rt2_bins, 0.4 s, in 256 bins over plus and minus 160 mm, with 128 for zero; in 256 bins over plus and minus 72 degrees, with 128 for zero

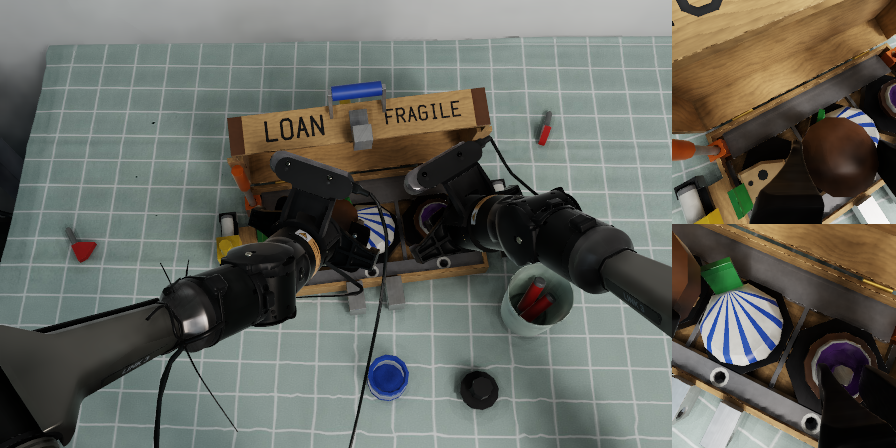R 334 -109 50, 41 28 -87, 57 -83 0, 22. L 315 26 96, 59 -26 -77, -39 -92 1, 58. Camera 3 0 849, 38 3 -93, 0 -100 -3

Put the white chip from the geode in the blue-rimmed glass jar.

0 130 126 130 128 127 127 198 128 128 128 128 128 128 115
